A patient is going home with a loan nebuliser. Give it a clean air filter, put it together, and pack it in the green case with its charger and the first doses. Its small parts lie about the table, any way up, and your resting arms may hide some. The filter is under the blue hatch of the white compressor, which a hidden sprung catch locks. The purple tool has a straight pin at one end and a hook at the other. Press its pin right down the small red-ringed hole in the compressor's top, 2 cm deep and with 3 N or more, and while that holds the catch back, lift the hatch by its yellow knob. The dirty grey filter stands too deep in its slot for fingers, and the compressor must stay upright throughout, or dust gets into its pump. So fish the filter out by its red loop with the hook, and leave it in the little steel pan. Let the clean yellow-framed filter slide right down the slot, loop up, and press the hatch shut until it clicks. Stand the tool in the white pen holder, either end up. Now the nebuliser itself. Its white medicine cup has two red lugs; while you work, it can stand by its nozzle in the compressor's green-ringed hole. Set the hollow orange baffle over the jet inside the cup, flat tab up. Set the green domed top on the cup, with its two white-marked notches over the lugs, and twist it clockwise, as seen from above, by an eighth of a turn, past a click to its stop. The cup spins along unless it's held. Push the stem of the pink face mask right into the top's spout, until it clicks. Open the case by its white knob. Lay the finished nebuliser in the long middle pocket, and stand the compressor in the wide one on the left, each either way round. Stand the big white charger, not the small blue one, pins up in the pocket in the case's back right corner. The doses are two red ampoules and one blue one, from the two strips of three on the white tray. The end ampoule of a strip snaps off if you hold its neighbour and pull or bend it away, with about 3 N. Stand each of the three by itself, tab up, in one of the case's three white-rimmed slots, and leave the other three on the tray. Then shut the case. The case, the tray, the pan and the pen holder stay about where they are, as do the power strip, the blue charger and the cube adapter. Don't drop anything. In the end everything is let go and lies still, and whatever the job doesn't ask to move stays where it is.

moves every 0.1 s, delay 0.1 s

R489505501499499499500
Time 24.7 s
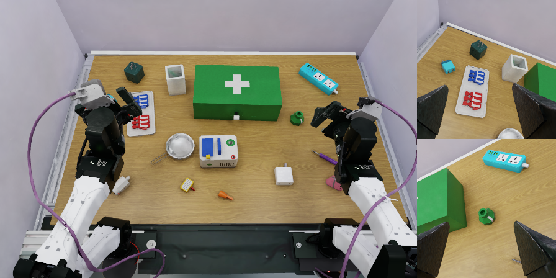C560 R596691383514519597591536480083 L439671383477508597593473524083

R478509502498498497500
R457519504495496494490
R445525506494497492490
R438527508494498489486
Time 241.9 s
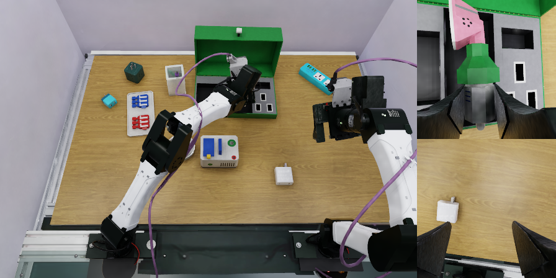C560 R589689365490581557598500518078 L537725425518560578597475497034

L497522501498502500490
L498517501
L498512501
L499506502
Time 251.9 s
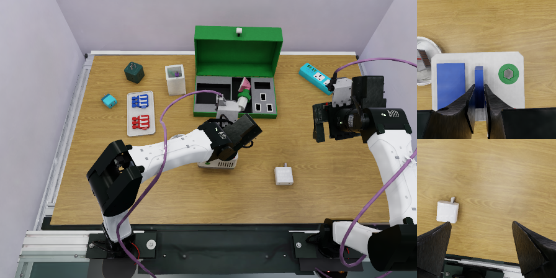C560 R589689365490581557598500518078 L513711368497571571600507498010

L504459511511497492491
L501466509510497494491
L498478507507497497491
L498492505505498500491
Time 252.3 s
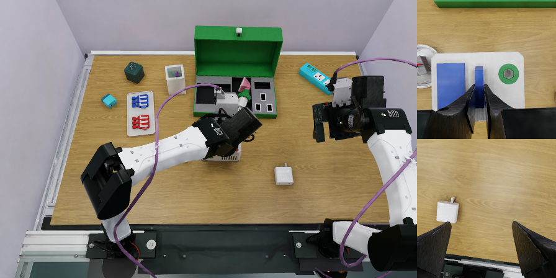C560 R589689365490581557598500518078 L514699371501565576600499500010

L499503503
L501507501
L501507501
L501508501
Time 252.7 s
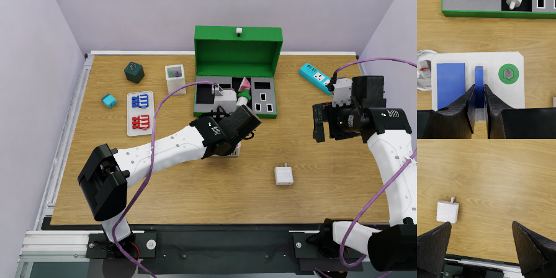C560 R589689365490581557598500518078 L513699371500563577600499501010

L502508501
L501508500
L500508500
L499509499
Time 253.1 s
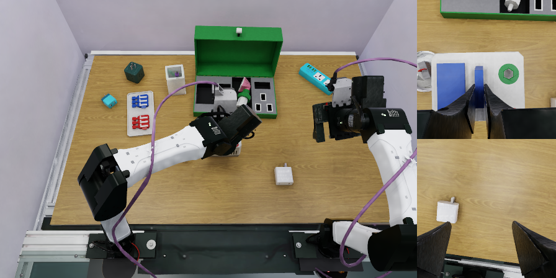C560 R589689365490581557598500518078 L514698372501563578600498501010

L499508499
L499507499
L500505499
L500503499
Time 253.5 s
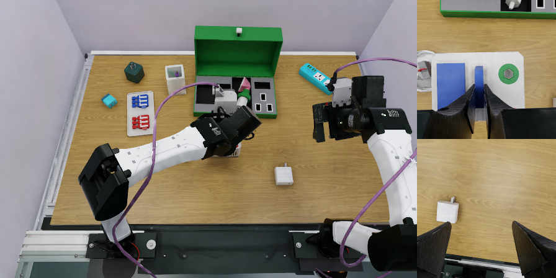C560 R589689365490581557598500518078 L514700371500563577600500500010

hold
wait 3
L494499508
L488497516
L476494533
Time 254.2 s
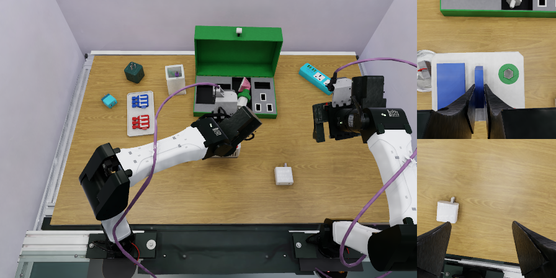C560 R589689365490581557598500518078 L513700373499563577600501500010

L466491547
L463489556500503498491
L466486560501506497491
L482486561501509496491
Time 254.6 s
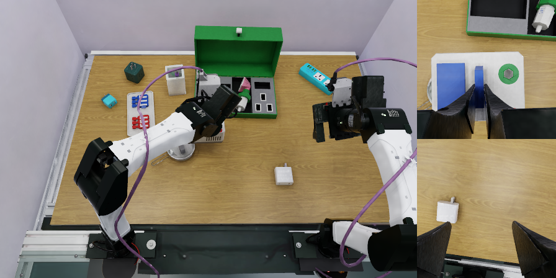C560 R589689365490581557598500518078 L497700389491564577600504508010

L499486564502511495491
L521487569503512494491
L536485572505512492491
L549483572506511490491
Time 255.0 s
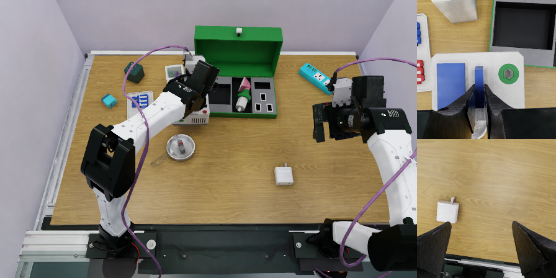C560 R589689365490581557598500518078 L492703409490566575599508506010

L553483572506510490491
L548485561505509491491
L540489547503508492491
L525497525501507494491
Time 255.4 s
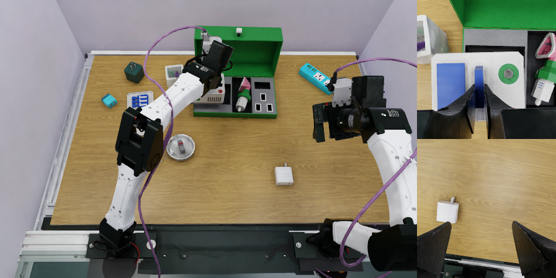C560 R589689365490581557598500518078 L506705430496562578600504502010

L515502513500506495491
L510503504500505495491
L510502504502505494491
L511499504502505493491
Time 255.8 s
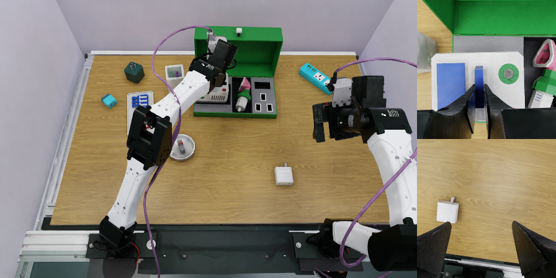C560 R589689365490581557598500518078 L507710432496564577600505501010

L511495504503505493491
L512488503503505493491
L513487502502506493491
L512487501502506493491
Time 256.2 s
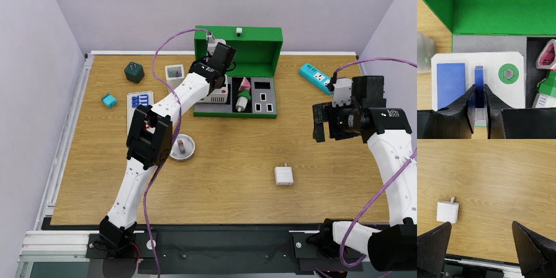C560 R589689365490581557598500518078 L507712433495563577600505502010

L512487501502506493491
L512487501502505493491
L511487500502504493491
L510487500501504493491
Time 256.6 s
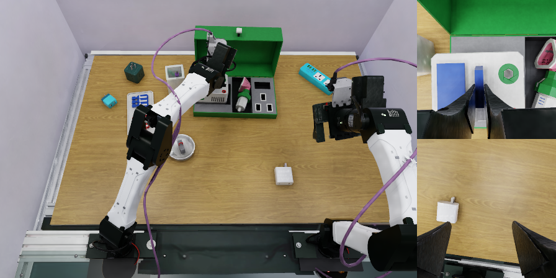C560 R589689365490581557598500518078 L508712433498563578600505499010

L508488500501503494491
L506488499501502495491
L503489499502500497491
L499489500
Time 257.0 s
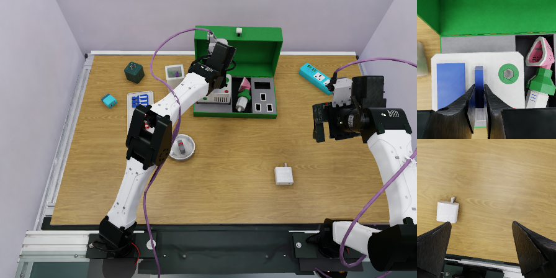C560 R589689365490581557598500518078 L510712433504564577600499496010

L498488500502498500491
L497489502502498501491
L497490502502498501491
L497490502
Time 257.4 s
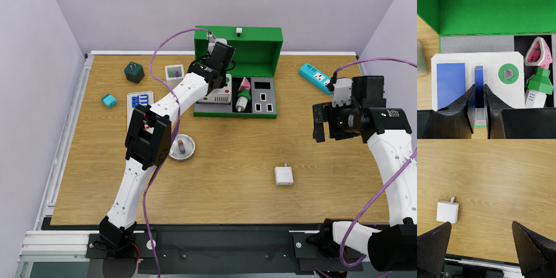C560 R589689365490581557598500518078 L510712433504564577600499496010

L497491502
L497491502
L497491503
L497493503
L498496502
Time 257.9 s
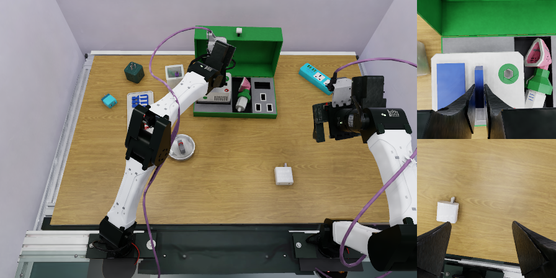C560 R589689365490581557598500518078 L510710433503563578600499497010

hold
L499502500
L500502500
hold
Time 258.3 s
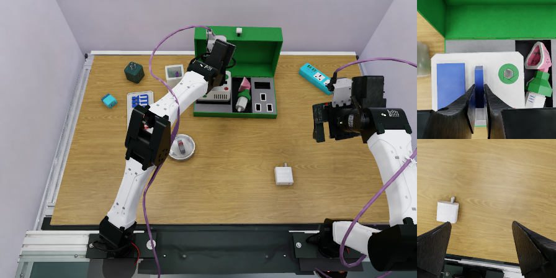C560 R589689365490581557598500518078 L509709434502562578600499498010

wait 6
L502500499500501500491
L503498499
L503501499501501499491
L503503499
L504504499
L503504499
L503504499
L503504499
L503504499
L503504499
L503504499
L503502499
L503500499
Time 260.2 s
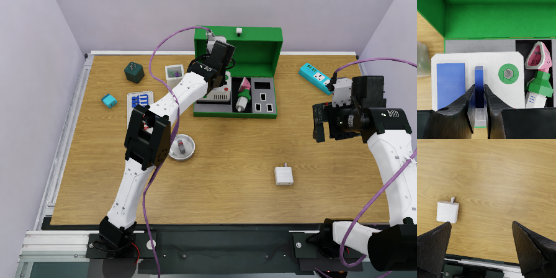C560 R589689365490581557598500518078 L509710434502562578600499498010

L503499499
L503499499
L503500499
L502501499
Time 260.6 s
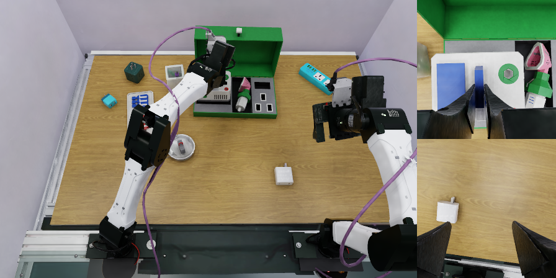C560 R589689365490581557598500518078 L510709434503561579600499498010

L502501499
L501501499
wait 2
L500506500498501501491
L500511500
L500516500497501502491
L500522500497501502491
L500527500497501502491
L500532500498501502491
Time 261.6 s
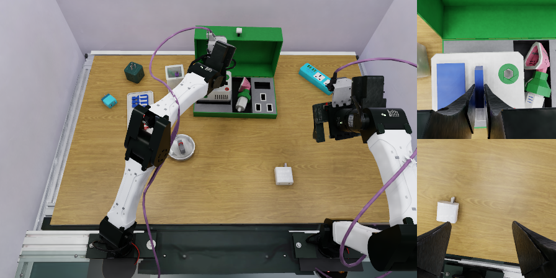C560 R589689365490581557598500518078 L510710434503561579600499497010

L500529500498501502491
L501521501
L502512503
L501511502
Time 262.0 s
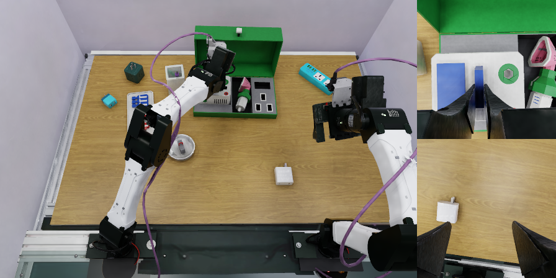C560 R589689365490581557598500518078 L510715433503562578600499497010

L501511502
L501512501
L501512501
L500512500
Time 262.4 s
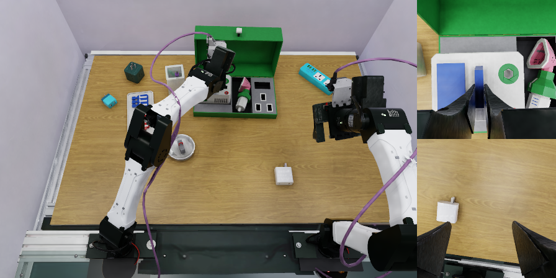C560 R589689365490581557598500518078 L510714434503561579600499497010

L500512500
L500512500
L500512500
L500512500
L500511500
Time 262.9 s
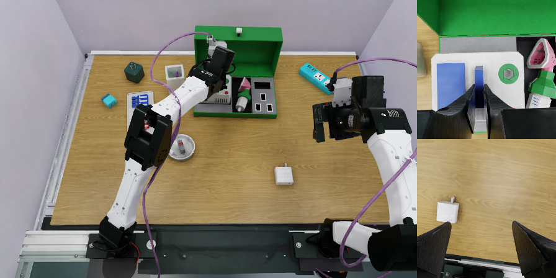C560 R589689365490581557598500518078 L510715434503562579600500497010

L500510500
L500507500
hold
hold
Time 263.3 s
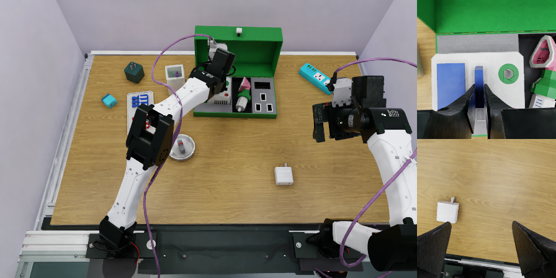C560 R589689365490581557598500518078 L510717434503562578600500496010

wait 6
L499499499499500500524
L499499499499500500524
L499499499499500500522
L496504494496500502500
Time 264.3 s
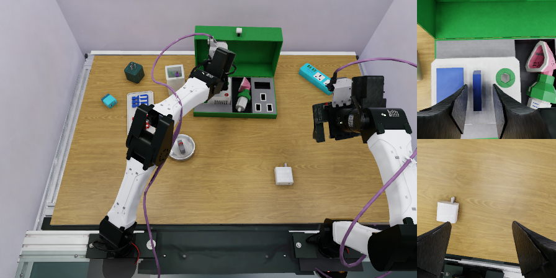C560 R589689365490581557598500518078 L511715435504559580600498496033

L495506493495500502500
L495507492495500502500
L495508492495500502500
R495506494500498499500 L496497491496500502518
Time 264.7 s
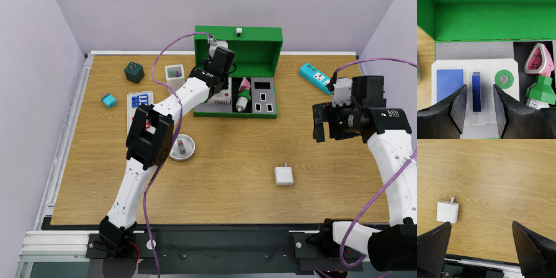C560 R589689365490581557598500518078 L511716435504560580600499496033

R491512488499497499500 L496484492497500502518
R482524476498493499500 L489469492497500501515
R477532467497491498500 L482457492
R472539461497490498500 L460457484496500502500
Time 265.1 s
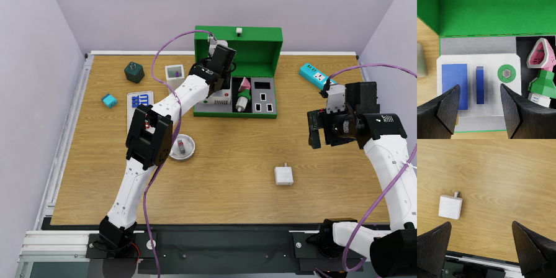C560 R584695359485583553597500526078 L510710433503562578600500496053

R471542460497490498500 L442459477493502503500
R474539465498492498500 L426466469491502505513
R479534471499494498500 L421478461488503506513
R486524481 L427491453487505506515
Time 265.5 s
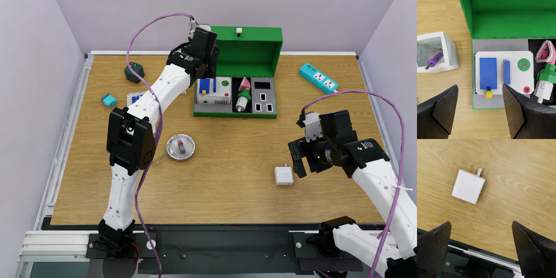C560 R574708345478586546591501541078 L490692427501563577600501498066

R491518488501500499500 L436498448486507505506
R497510496501503499500 L443504442485508505510
R500505501502504499500 L445505440486508504506
R502503503502504499500 L449507437487508503510
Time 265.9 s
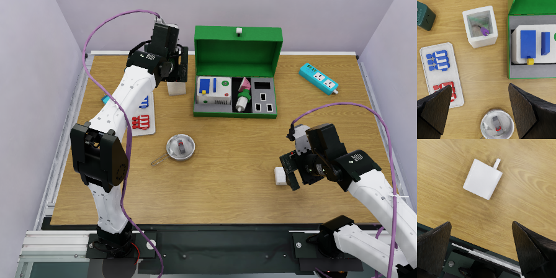C560 R570712342477586545590501544078 L469684413500569572600504496077

R503503503501503499500 L452511434487508502506
R504503502501503499500 L458515432487508501500
R504503501501503499500 L464519431487509500500
R503503501 L470524430487509499500
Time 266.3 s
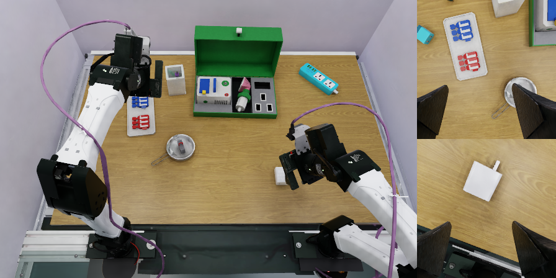C560 R571712342478586546590501543078 L452681393501573568600505493082

R502501501 L474527429487509498500
R502500501 L481530435487508498500
L487531440488508498500
L495531455489508498500
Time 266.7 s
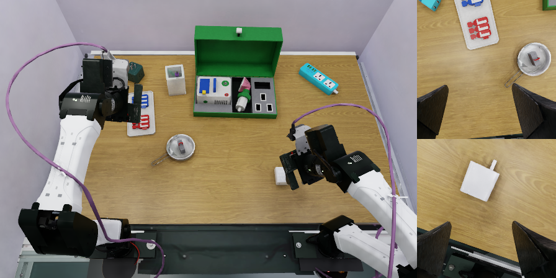C560 R571713342479586547591500541078 L442682373504576565599503490082

L499531466489507497500
L502527481490506497500
L503525490491505498500
L504523495491504498500
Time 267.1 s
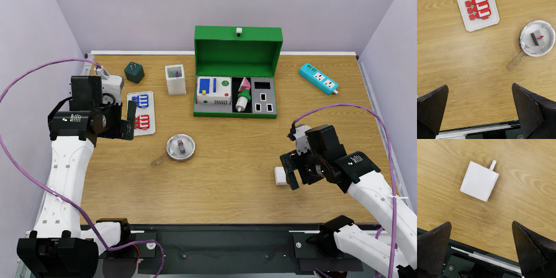C560 R571713342479586547591500541078 L440684365506578563599503487082

L504521496492503498500
L504521497492503498500
L504520497493502498500
L503519498493502498500
